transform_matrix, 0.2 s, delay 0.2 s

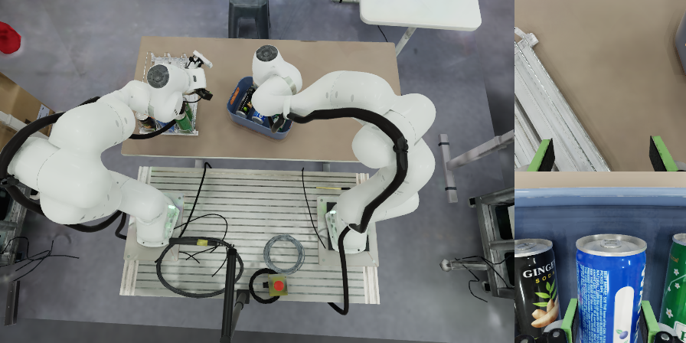R 420 -34 55, 0 0 -100, -38 -93 0, 53. L 467 225 112, 46 -16 -87, -55 -82 -13, 83. Camera -194 -26 1155, 29 1 -96, 3 -100 0
right matrix: 0.927 -0.376 0.004 0.420 -0.376 -0.927 0.001 -0.034 0.003 -0.003 -1.000 0.055; gripper: 0.053
left matrix: 0.698 -0.552 0.457 0.467 -0.543 -0.823 -0.164 0.225 0.466 -0.133 -0.874 0.112; gripper: 0.083

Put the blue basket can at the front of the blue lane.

right matrix: 0.951 -0.307 0.046 0.418 -0.308 -0.951 0.015 -0.029 0.039 -0.029 -0.999 0.152; gripper: 0.013
left matrix: 0.706 -0.602 0.373 0.466 -0.561 -0.797 -0.225 0.215 0.432 -0.050 -0.900 0.185; gripper: 0.069
